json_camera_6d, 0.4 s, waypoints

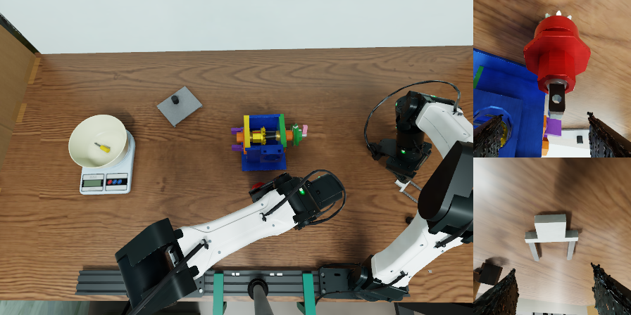R 473 44 750, 39 62 68, 68 -69 24, 48. L 76 80 691, -17 -12 98, -89 45 -9, 49. Camera 799, -4 -34 -94
{"right": {"position": [0.473, 0.044, 0.750], "rotation": [-0.622, -0.372, 0.690, 0.679, -0.695, 0.237], "gripper": 0.048}, "left": {"position": [0.076, 0.080, 0.691], "rotation": [0.431, 0.883, 0.185, -0.887, 0.452, -0.094], "gripper": 0.049}}

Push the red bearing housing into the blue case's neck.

{"right": {"position": [0.473, 0.044, 0.750], "rotation": [-0.622, -0.371, 0.690, 0.679, -0.694, 0.238], "gripper": 0.048}, "left": {"position": [0.068, 0.080, 0.711], "rotation": [0.401, 0.900, 0.173, -0.903, 0.420, -0.092], "gripper": 0.049}}
